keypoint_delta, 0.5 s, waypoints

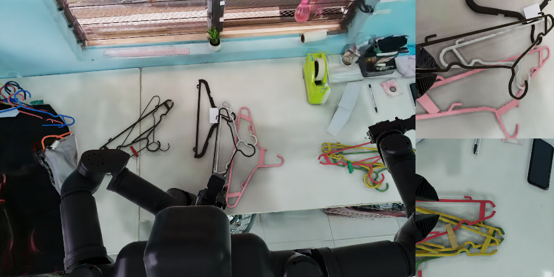R 645 1052 439, 45 86 23, 26 12 -96, 17. L 35 1112 273, 29 76 58, 89 1 -46, 6. Camera 1162, -1 92 39, 100 1 0

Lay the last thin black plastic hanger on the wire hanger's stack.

R500500500499499504501501496 L501474501496499504507500499
